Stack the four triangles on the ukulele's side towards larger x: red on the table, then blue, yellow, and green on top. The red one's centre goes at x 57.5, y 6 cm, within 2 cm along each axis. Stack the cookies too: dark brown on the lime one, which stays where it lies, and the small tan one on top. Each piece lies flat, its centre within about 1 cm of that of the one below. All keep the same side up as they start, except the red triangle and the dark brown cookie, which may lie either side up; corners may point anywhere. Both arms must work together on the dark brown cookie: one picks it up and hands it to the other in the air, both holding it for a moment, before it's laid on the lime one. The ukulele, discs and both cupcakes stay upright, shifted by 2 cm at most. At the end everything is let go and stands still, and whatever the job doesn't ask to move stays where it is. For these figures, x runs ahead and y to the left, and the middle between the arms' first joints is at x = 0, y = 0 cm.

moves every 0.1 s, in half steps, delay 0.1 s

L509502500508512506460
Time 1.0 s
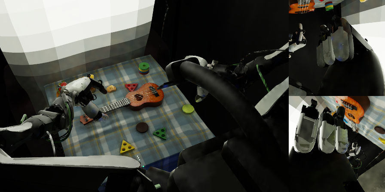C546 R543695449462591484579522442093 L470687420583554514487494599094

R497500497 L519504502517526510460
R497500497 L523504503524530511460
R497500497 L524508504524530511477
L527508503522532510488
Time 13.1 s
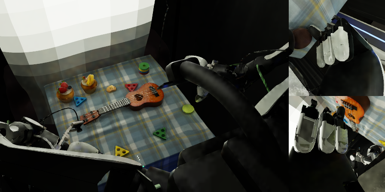C546 R543695449462591484579522442093 L461711372501600503594500465028

L488498482
L491498485
L493498490
L496498494
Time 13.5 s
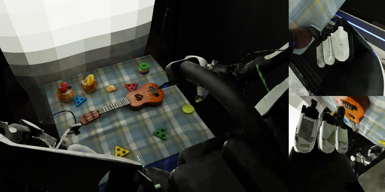C546 R543695449462591484579522442093 L460711369500600501594501466028

L497498497
hold
hold
hold
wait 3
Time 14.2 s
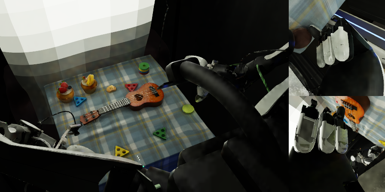C546 R543695449462591484579522442093 L459711368499600501594501466028

hold
L497500492
L494500484
L491500476
L489500475
L489500475
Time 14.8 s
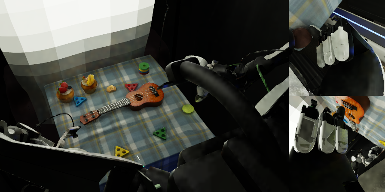C546 R543695449462591484579522442093 L459710365500600501594501466028

L489500475
L493496486497500501530
L497494497497500501530
L500494504500500500524
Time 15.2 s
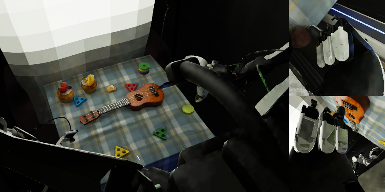C546 R543695449462591484579522442093 L457710362499600500594501466036

L502496505500500500515
L501498503500500500510
L501498503501500498507
L502500501501500498505
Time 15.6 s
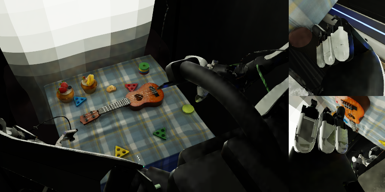C546 R543695449462591484579522442093 L457710362499600500594501466051

hold
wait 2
L499490493
L497482483
L494482480
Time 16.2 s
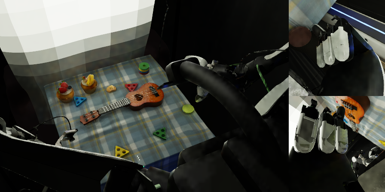C546 R543695449462591484579522442093 L457709362499600500594501465052

L493488482
L494492484
L496494485
L496496485
